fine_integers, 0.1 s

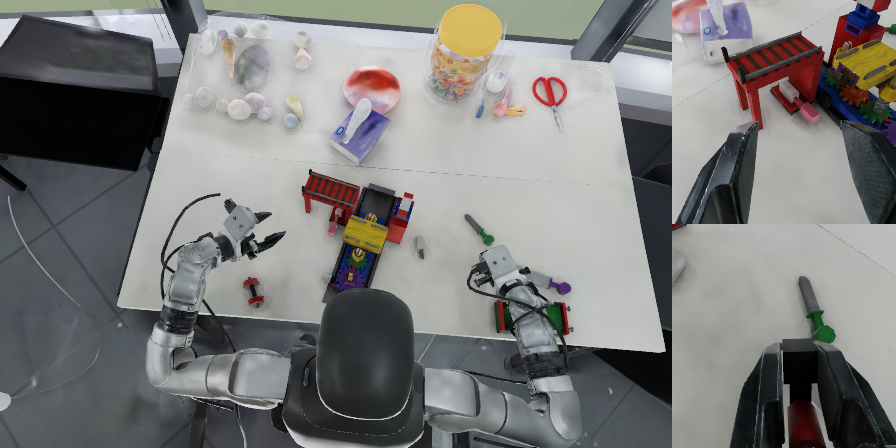R 300 -272 79, 79 22 -58, 45 -84 30, 17. L 296 178 159, 63 -68 -38, -73 -68 0, 45. Camera -41 37 993, 39 2 -92, 9 -100 2
30004,-27168,7911,26037,8746,14214,1670,29608,17759,15853,20975,-9171,14110,4519

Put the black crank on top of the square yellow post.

28445,-23457,8773,25463,10278,13509,24,29629,17767,15856,20957,-9154,14127,4607
